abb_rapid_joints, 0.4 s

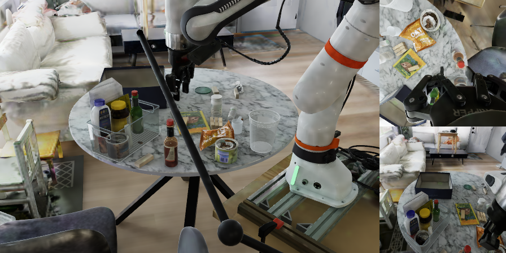R joints 8 -24 23 -144 4 125 11, 373 210 266, 7 -6 -100, -27 96 -8, 56. Camera -421 947 751, 62 -61 -49, -70 -71 -1
MoveAbsJ [8.3,-24.2,22.6,-143.9,3.9,125.0,10.7], vmax, fine, tool0;
g_MoveTo 56.1;

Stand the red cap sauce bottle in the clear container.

MoveAbsJ [9.1,-14.7,23.4,-140.0,4.7,128.8,6.9], vmax, fine, tool0;
g_MoveTo 56.0;
